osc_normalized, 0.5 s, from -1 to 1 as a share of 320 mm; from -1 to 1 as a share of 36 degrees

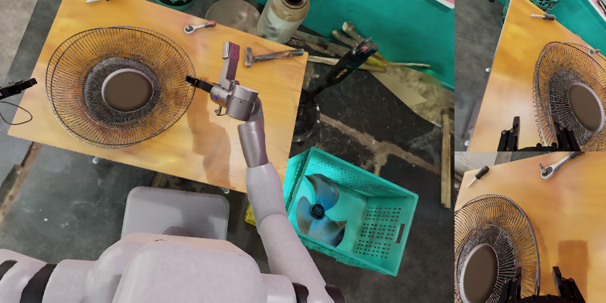R 554 16 106, 47 51 -73, 11 -85 -52, 44. L 449 498 119, 69 -39 -61, 4 -82 57, 47. Camera 154 26 1039, 19 -15 -97, 11 -98 17

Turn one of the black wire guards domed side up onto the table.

[0.011, 0.015, -0.016, -0.001, -0.001, -0.004, 1.00, 0.000, 0.000, 0.000, 0.000, 0.000, 0.000, -0.30]
